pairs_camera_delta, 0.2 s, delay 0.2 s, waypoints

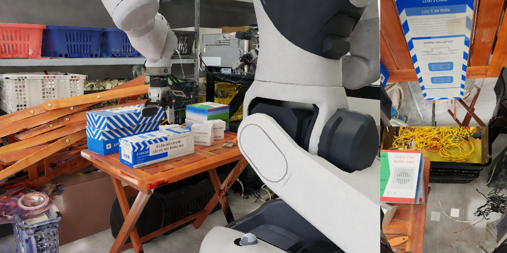R 215 -247 1380, -58 43 70, 71 -16 69, 126. L -96 -16 1034, 0 98 22, 66 16 -73, 116. Camera 334, 0 -97 -22

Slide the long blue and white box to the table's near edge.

L: position x=-5 y=+50 z=+6 rotation rx=+0.0 ry=+0.0 rz=+0.0 grip=-6
